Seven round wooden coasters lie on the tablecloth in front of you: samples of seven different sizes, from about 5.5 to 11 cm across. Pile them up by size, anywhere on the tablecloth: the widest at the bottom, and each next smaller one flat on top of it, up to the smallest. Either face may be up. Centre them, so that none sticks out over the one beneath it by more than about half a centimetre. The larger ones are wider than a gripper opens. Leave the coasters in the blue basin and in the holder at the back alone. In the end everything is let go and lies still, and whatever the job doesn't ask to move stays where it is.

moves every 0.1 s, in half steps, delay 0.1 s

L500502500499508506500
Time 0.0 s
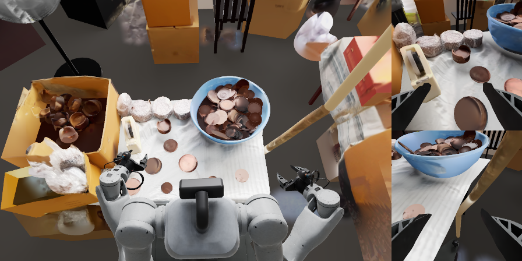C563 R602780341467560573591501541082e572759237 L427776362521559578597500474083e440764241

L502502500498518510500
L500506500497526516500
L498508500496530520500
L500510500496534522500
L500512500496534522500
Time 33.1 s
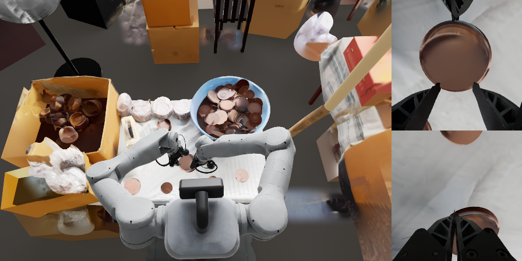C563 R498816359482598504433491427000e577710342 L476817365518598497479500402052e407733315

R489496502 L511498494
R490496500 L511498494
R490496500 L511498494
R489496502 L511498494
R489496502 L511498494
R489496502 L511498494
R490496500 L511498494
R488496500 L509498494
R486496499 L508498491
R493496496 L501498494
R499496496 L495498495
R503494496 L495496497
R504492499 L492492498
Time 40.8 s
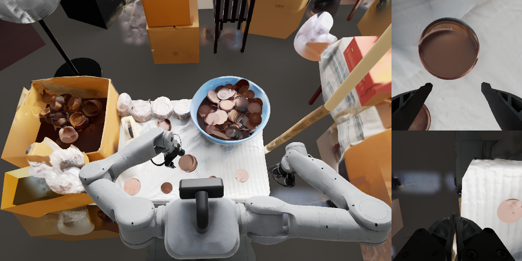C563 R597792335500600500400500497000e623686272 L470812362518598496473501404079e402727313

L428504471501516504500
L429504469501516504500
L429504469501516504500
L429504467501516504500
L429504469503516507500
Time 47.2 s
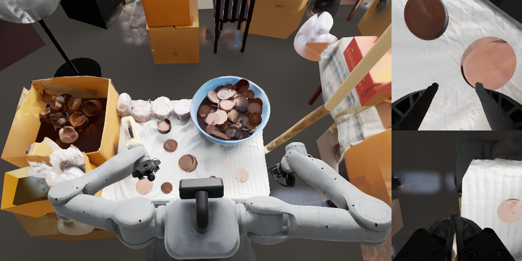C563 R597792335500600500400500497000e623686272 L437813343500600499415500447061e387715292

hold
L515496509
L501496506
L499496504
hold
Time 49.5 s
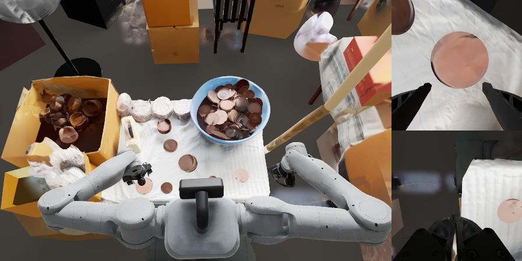C563 R597792335500600500400500497000e623686272 L426813338500600500415500447081e384710283

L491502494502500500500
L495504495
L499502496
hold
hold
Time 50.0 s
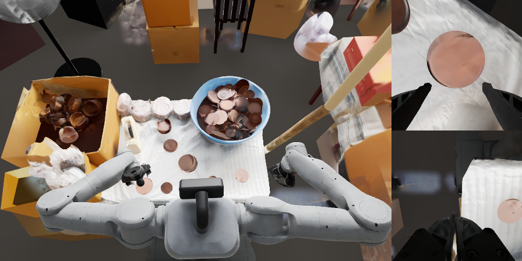C563 R597792335500600500400500497000e623686272 L424813337500600501416500446081e383709282

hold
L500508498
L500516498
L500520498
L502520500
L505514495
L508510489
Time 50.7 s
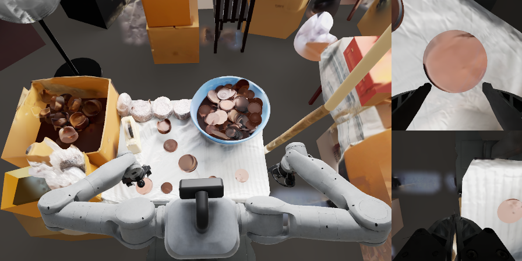C563 R597792335500600500400500497000e623686272 L424817337500600501416500446081e384710283

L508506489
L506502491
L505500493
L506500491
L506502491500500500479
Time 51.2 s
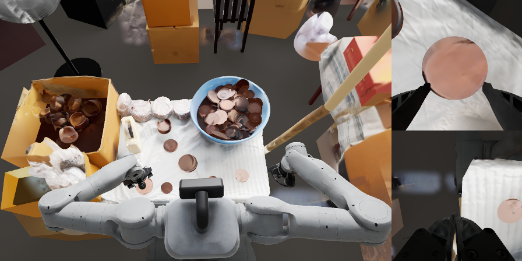C563 R597792335500600500400500497000e623686272 L426818335500600501415500447081e384710282

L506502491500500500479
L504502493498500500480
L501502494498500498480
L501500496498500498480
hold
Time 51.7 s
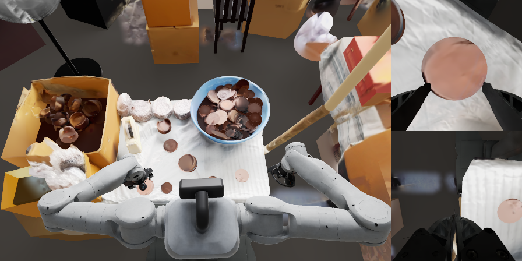C563 R597792335500600500400500497000e623686272 L427818334500600501415501447080e383710282

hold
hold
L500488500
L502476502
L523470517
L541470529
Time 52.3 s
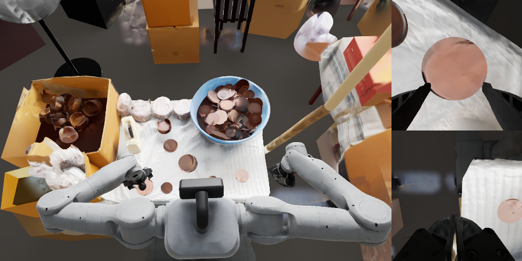C563 R597792335500600500400500497000e623686272 L427815333500600499416500446080e384710282

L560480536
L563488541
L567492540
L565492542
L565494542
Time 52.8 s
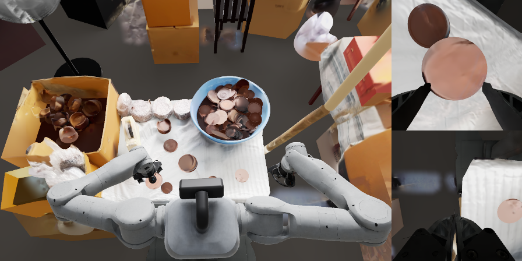C563 R597792335500600500400500497000e623686272 L440812341500600499416500446080e387716292

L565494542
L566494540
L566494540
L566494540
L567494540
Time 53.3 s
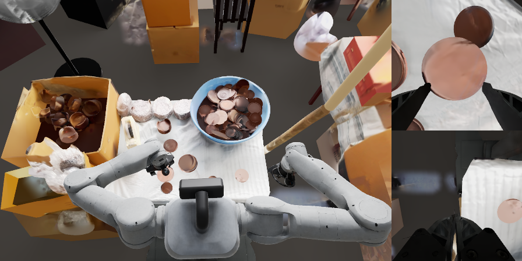C563 R597792335500600500400500497000e623686272 L455811350500600500416500446080e394722305

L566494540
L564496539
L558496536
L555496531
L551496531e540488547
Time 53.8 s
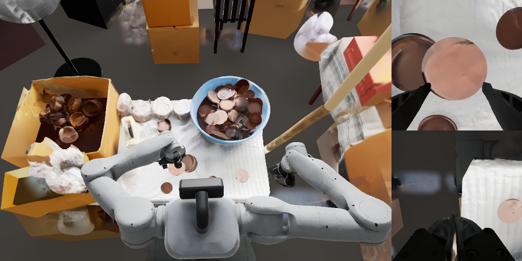C563 R597792335500600500400500497000e623686272 L469811359500600500416500446080e405727317

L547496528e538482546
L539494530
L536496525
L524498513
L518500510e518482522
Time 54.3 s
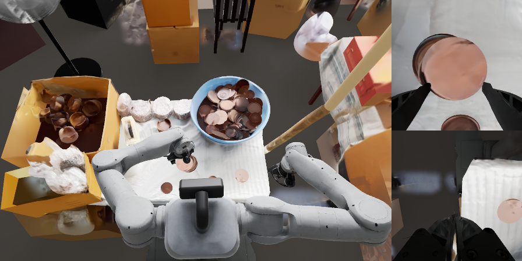C563 R597792335500600500400500497000e623686272 L479811364501600500415500447080e413726325

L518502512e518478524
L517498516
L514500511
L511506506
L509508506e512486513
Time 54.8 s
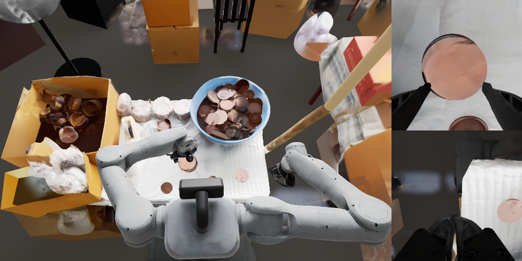C563 R597792335500600500400500497000e623686272 L482811366500600500416500446080e416723329

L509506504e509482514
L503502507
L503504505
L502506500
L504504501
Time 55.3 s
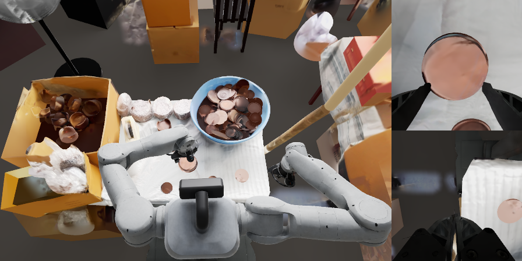C563 R597792335500600500400500497000e623686272 L483813367500600500416500446080e418722330

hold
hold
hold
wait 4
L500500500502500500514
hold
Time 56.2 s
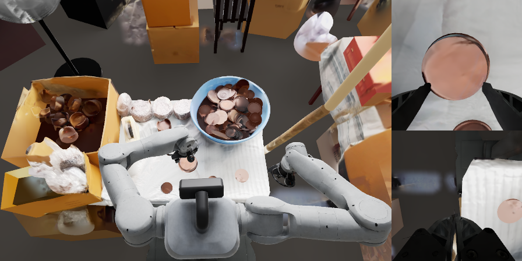C563 R597792335500600500400500497000e623686272 L483814367500600500416501446080e418722330

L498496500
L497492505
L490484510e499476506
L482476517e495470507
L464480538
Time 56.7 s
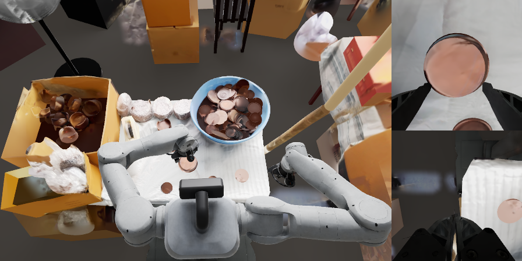C563 R597792335500600500400500497000e623686272 L483812368501600500415501447081e418720331

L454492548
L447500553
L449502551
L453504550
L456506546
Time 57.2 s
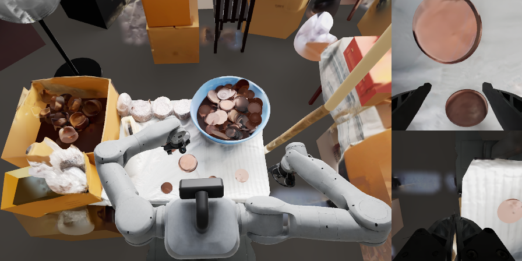C563 R597792335500600500400500497000e623686272 L472811379500600500415501448081e416717330

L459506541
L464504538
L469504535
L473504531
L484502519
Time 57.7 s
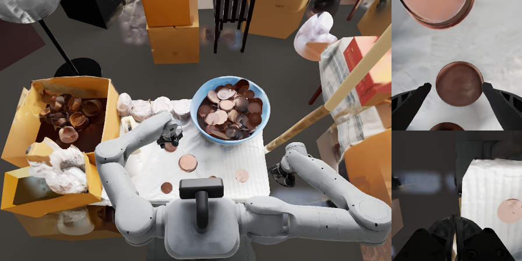C563 R597792335500600500400500497000e623686272 L462813388501600500415501447081e416717331

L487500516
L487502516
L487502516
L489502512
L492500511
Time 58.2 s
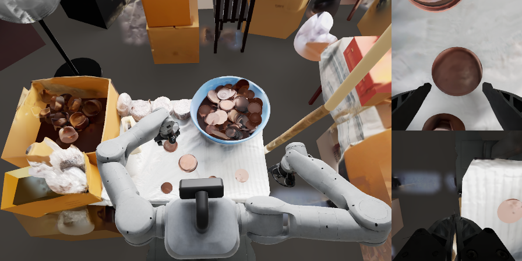C563 R597792335500600500400500497000e623686272 L459813392501600501415501447081e417717331

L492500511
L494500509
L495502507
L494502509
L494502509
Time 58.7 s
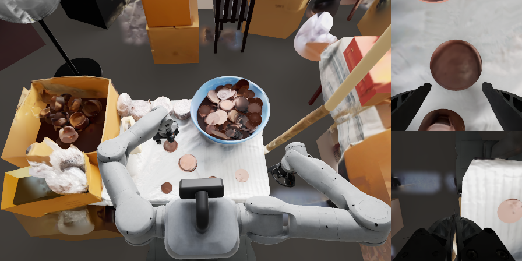C563 R597792335500600500400500497000e623686272 L457814394501600501415501447081e418717332

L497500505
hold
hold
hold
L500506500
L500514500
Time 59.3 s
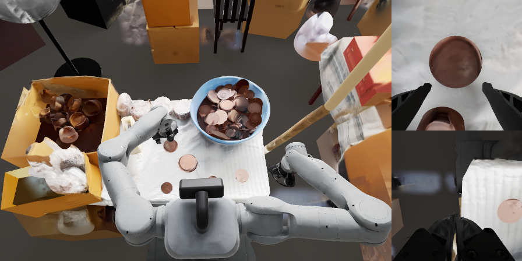C563 R597792335500600500400500497000e623686272 L456814395500600501415501447081e419717332

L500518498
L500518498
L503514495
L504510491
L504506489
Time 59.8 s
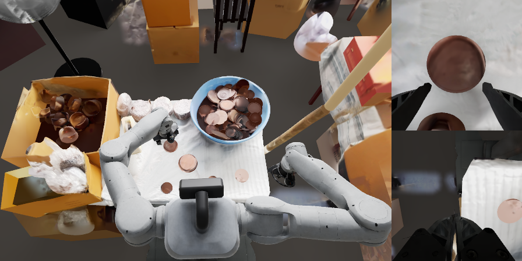C563 R597792335500600500400500497000e623686272 L457817394500600501415501447081e419719332

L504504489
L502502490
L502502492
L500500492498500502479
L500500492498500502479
